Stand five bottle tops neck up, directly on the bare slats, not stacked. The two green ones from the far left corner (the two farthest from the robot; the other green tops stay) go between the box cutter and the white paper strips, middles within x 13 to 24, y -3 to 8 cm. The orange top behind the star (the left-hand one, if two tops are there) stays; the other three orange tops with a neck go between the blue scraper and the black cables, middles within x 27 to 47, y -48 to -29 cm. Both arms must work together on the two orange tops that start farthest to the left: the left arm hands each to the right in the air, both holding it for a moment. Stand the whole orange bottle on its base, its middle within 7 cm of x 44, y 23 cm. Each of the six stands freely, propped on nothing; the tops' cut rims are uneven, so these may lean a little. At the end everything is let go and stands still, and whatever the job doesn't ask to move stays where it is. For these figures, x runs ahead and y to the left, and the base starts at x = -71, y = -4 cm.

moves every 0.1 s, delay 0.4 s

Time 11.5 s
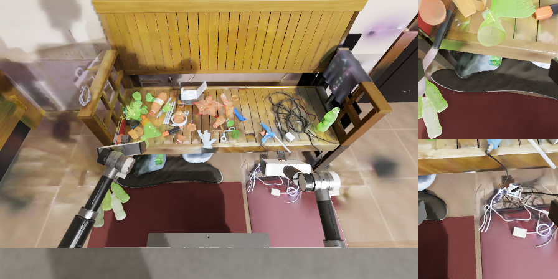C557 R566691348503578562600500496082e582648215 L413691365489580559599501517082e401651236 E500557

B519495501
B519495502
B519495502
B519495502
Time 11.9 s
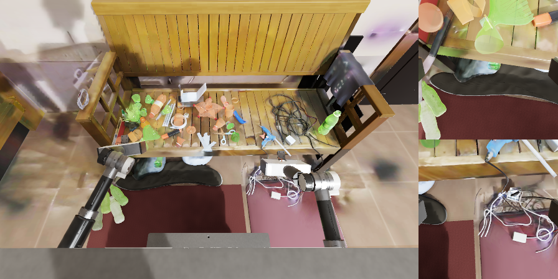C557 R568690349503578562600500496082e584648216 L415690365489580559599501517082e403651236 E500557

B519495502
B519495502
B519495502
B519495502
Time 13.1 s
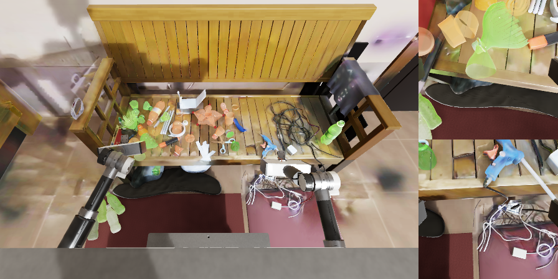C557 R568691349503578562600500496082e584649216 L414691366489580559599501517082e403651237 E500557

B519495501
B519495502
B519495502
B519495502
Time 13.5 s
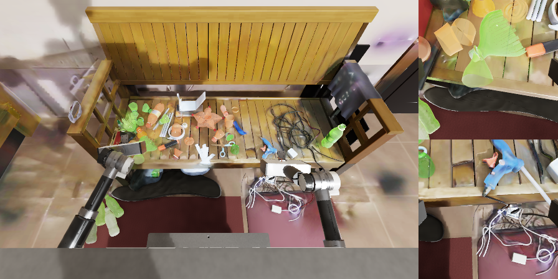C557 R565690346503578562600500496082e580648213 L411690363489580559599501517082e399651234 E500557

B519495502
B519495502
B519495502
B519495502
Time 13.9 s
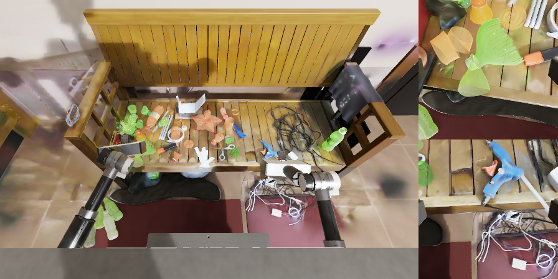C557 R569690347503578562600500496082e585648214 L415690364489580559598501517082e404651235 E500557

B519495502
B519495502
B519495502
B518495502
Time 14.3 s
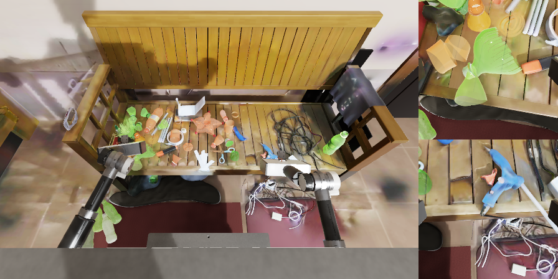C557 R567692345503578562600500496082e582650212 L413692362489580559599501517082e402653233 E500557

B518495502
B518495502
B519495502
B519494502
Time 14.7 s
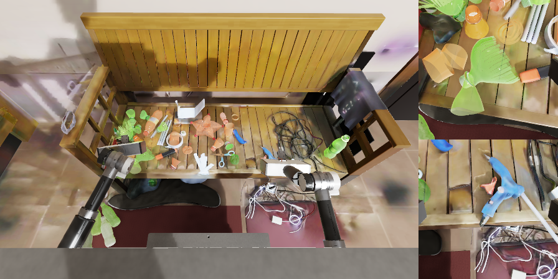C557 R574691350503578562600500496082e589649217 L420691367489580559599501517082e409651237 E500557

B519494502
B519494502
B519495502
B519495501
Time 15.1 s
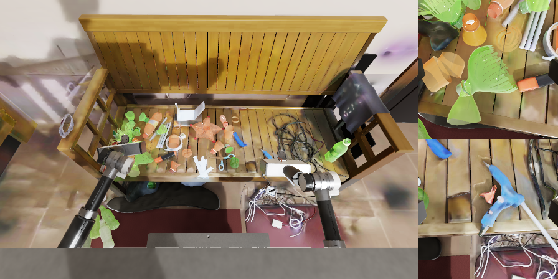C556 R569689351503578562600500496082e585647219 L415689368489580559598501518082e404650238 E500557

B519495502
B519495502
B519495502
B519495502
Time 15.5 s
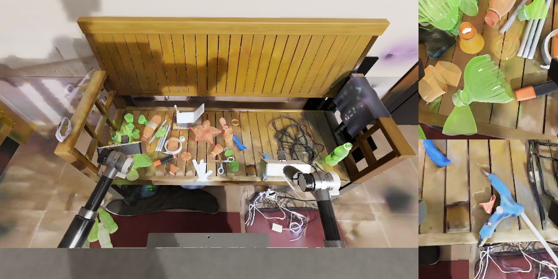C557 R571688346502578562600500497082e588646214 L417688362489580559598501518082e407649233 E500557

B519495502
B519495502
B519495502
B519495502
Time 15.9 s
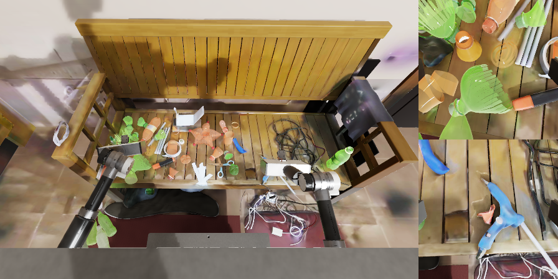C558 R566693347503578562600500497082e582651214 L412693362489580559598501518082e401653233 E500557

B519495502
B519495502
B519495502
B519495502
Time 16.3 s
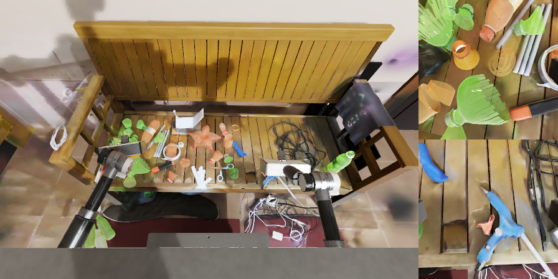C557 R571688350503578562600500496082e586646217 L417688367489580559598501517082e406649238 E500557

B519494502
B519494502
B518494501
B518495501
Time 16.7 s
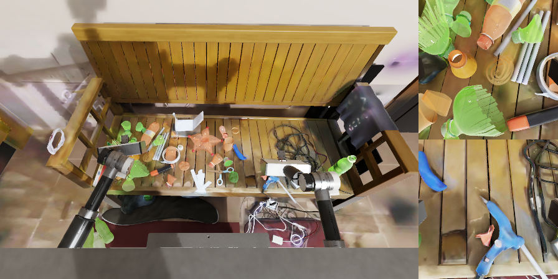C557 R565692348503578562600500496082e581650216 L411692365489580559598501518082e400653236 E500557

B518495502
B519495502
B519495502
B519495502
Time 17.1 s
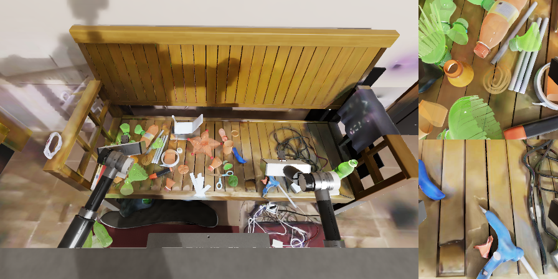C558 R569694347502578562600500497082e586652214 L415694362489580559598501518082e405654233 E500557

B519495502
B519495502
B519495502
B519495502
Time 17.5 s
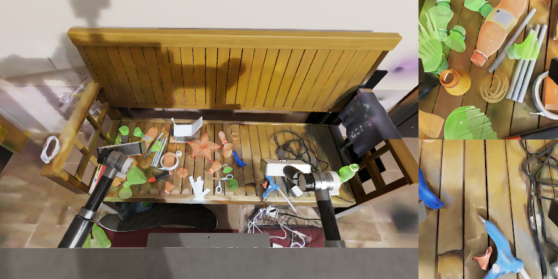C557 R571692349503578562600500496082e587650217 L417692366489580559598501517082e406653237 E500557

B519495502
B519495502
B519495502
B519495502
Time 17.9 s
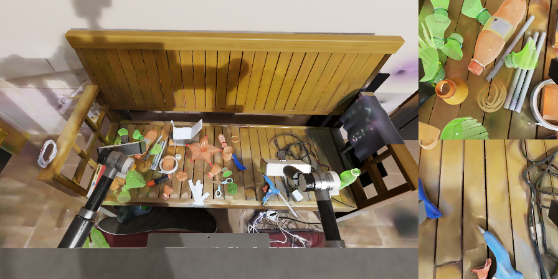C558 R569693346503578562600500496082e585650213 L415693362489580559598501517082e404653233 E500557

B519494502
B519494502
B519494502
B519495502
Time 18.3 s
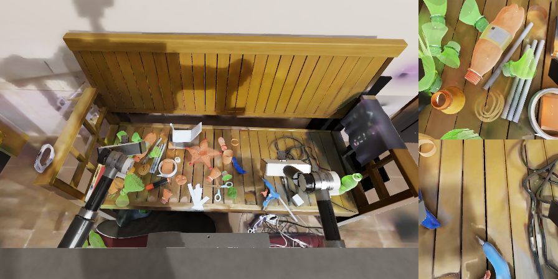C557 R567691348504578562600500495082e582649215 L414692366490580559599501516082e401652237 E500557

B519495501
B514496501
B509497501
hold
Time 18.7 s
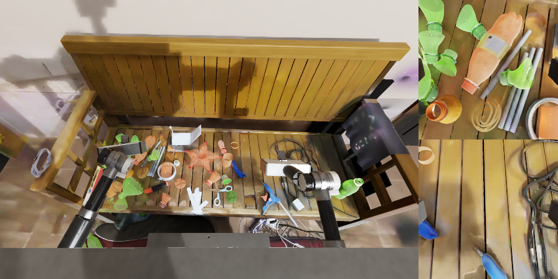C557 R571692348503578562600500496082e586649215 L417692365489580559599501517082e406652235 E500557

hold
hold
hold
hold
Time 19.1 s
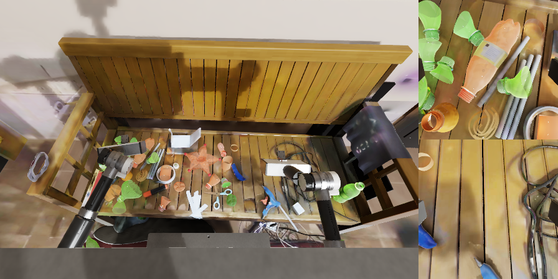C557 R569689347503578562600500496082e585647214 L415689363489580559598501517082e404649234 E500557

L503501494500502500476
L506503488500503500476
L512508478500504501493
L517511471500506501500
L523515460499508500500e487498465
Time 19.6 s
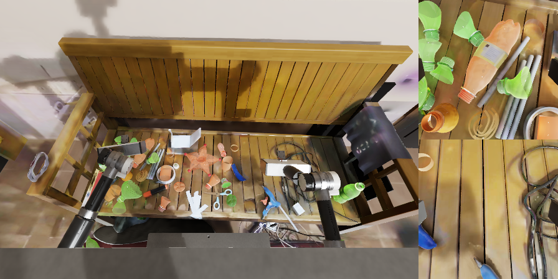C557 R569689346503578562600500496082e585647214 L416688363490580560599500516064e404649232 E500557

L526517453499510500500e485496459
L528519449498511500500
L529520447498511500500
L529520448499511500500
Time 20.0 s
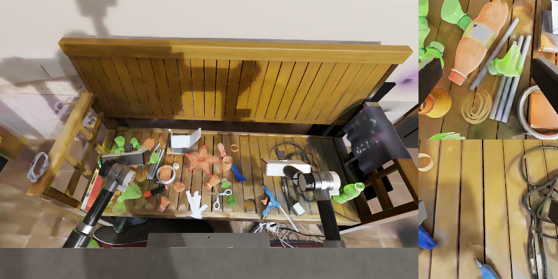C557 R569689346503578562600500496082e585647214 L423693351495580560600501508058e402649221 E500557

L529520447499511500500
L528519448499510500500
L527518450499510500500
L521520464499508501500
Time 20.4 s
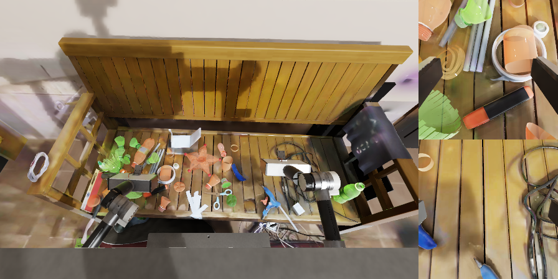C557 R569689346503578562600500496082e585647214 L436701329505581559600501491058e397646203 E500557

L514523477499505501500
L507518491
L502514500
L501507502
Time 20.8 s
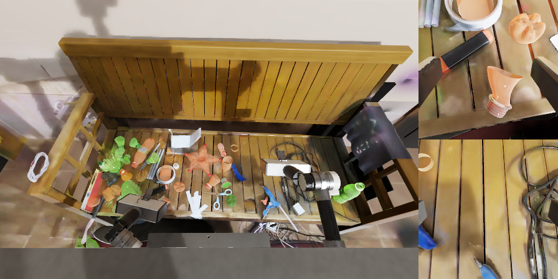C557 R569689346503578562600500496082e585647214 L447709310513581557597501476058e394641191 E500557

hold
hold
hold
L499505500
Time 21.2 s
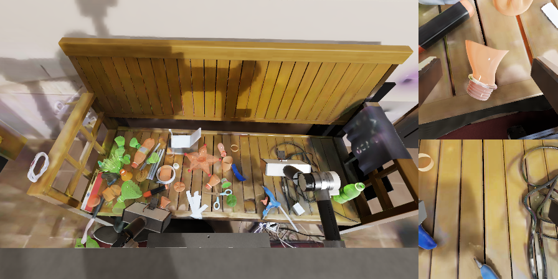C557 R569689346503578562600500496082e585647214 L449715307514581556597501474058e393641189 E500557

L498512501500501500500
L498520502499502500500
L498524504500503500500
L499520507
L500515509
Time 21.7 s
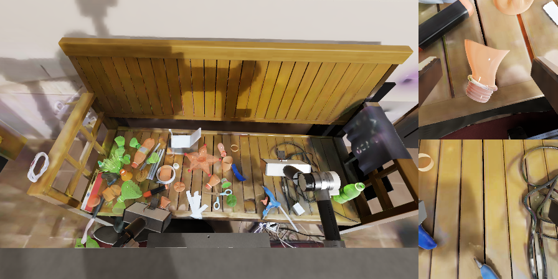C557 R569689346503578562600500496082e585647214 L449717308514581557596501474058e393641190 E500557

L501510508
L501508507
L501504504500500500494
L500500501500500500494
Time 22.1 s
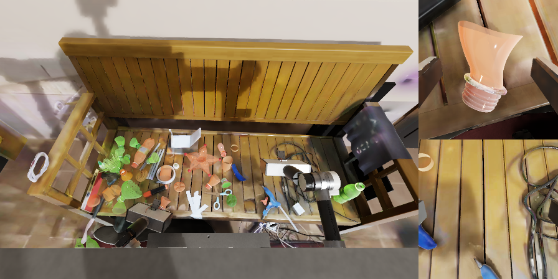C557 R569689346503578562600500496082e585647214 L449726310516581556596501471058e392642193 E500557

L500500500500500500487
L500500500500500500487
L500499500500500500487
L500499500500500500487
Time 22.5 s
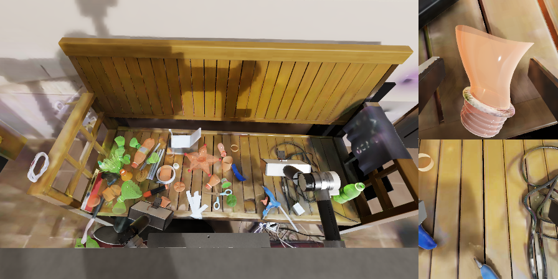C557 R569689346503578562600500496082e585647214 L449729312516581556596502471054e393643196 E500557

L500499500500500500487
L500499500500500500487
L500500500500500500494
L500500500500500500494
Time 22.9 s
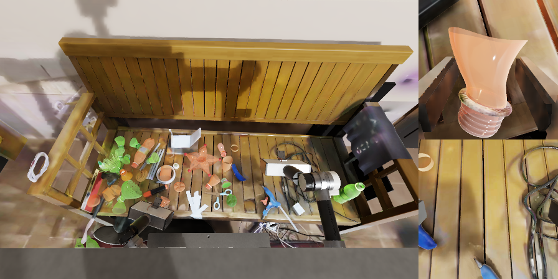C557 R569689346503578562600500496082e585647214 L449729312516581556596501471036e393643196 E500557

L500499500500500500494
L500499500500500500504
hold
hold
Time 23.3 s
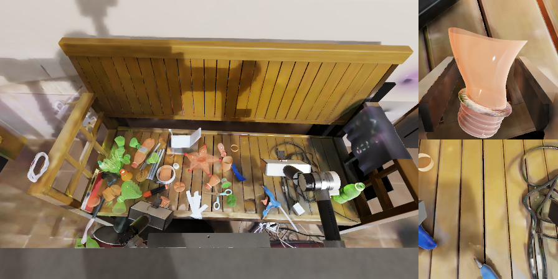C557 R569689346503578562600500496082e585647214 L449729312516581556596501471035e393643196 E500557

R497499498502498498468 L500493500
R493499497504495495468 L500486500
R486499494506490491491 L501479501
R482498492508486487500 L502473502
R476498488510482483500 L514471509495498498500
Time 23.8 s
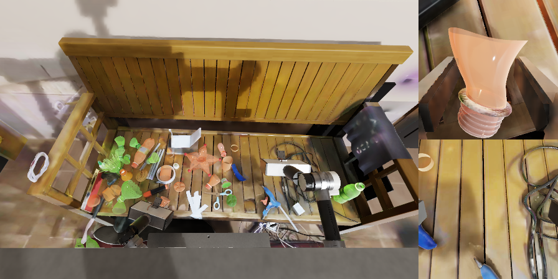C557 R568688346503577563600499497059e586647212 L449728313516581556596501472035e392643196 E500557

R471497487512479481500 L526471517491497496500
R468497485513477479500 L539471528490497493500
R468498484514476478500 L545474533487496493500
R467498484514476478500 L548474535486496493500
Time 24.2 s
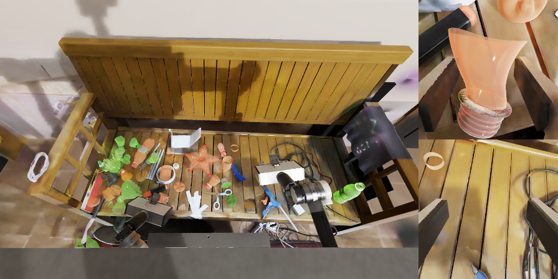C557 R562688344503569572598482513052e590646207 L450720313515583554596500472036e393644198 E500557

R468497485514476477500 L548474536487495492500
R468498484514476477500 L548474536487495492500e530496572
R468498485515476478500 L548474535486496492500e522490576
R468497485514476478500 L544475536487497494500
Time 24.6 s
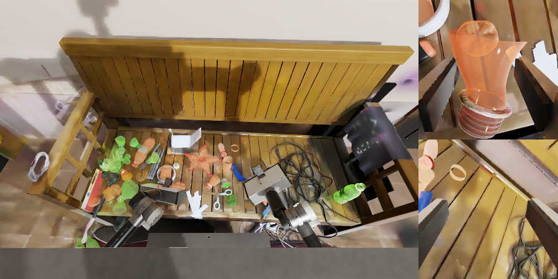C557 R548685339495552585577447536052e600645200 L466710323520590538597487479036e406648217 E500557

R468497485514477478500 L543475535488496494500
R468497486515477478500 L536478527490496494500e514480554
R468497486515476478500 L529482522492497495500e501482548
R469497488514477479500 L517488517496499499500
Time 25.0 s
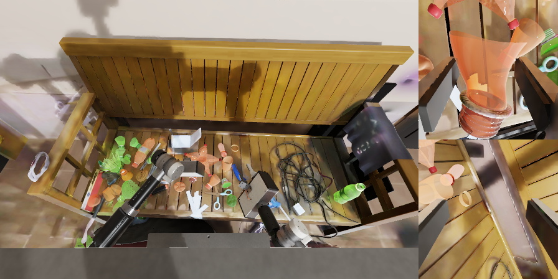C557 R532684331475535590531415542052e612644200 L489699338530594517595471492036e421645248 E500557

R470498490513478480500 L511490511
R474501505508486487500 L506494504e486496516
R479504520504495494500 L501498501e476498516
R484503518502498498500e486505516 L497500502
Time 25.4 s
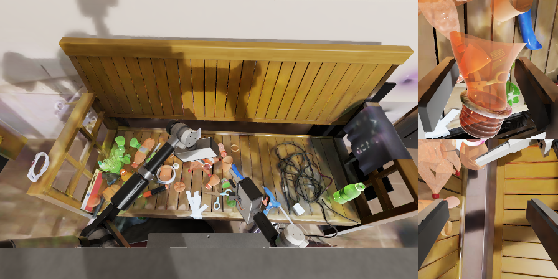C557 R519683326456528585492404527052e621644208 L501693347535593507593464500036e427639267 E500557

R490502512
R496500506 Le488498507
R499499501 Le488499507
hold
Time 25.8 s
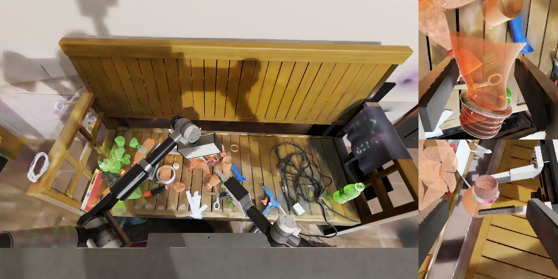C557 R509684329446527579472405514052e625646223 L503692348535593506594465501036e424637273 E500557

hold
hold
hold
hold
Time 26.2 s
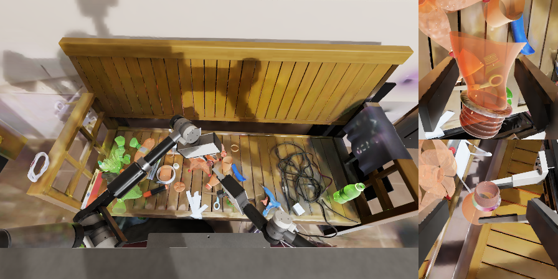C557 R507685330445528579472405514052e623646225 L503691349535593506594465501036e422636275 E500557

hold
hold
hold
hold
